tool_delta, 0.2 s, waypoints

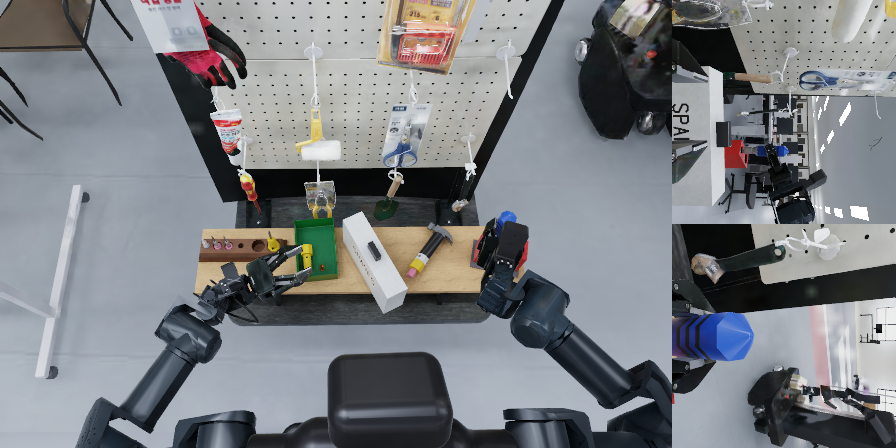R 363 991 478, 32 38 87, 94 -1 -34, 34. L -97 1000 403, 90 -4 43, 43 2 -90, 50. Camera 1322, -2 90 44, 100 2 0

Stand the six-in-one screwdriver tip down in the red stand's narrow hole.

R494500502500499500466 L485500496501497498500
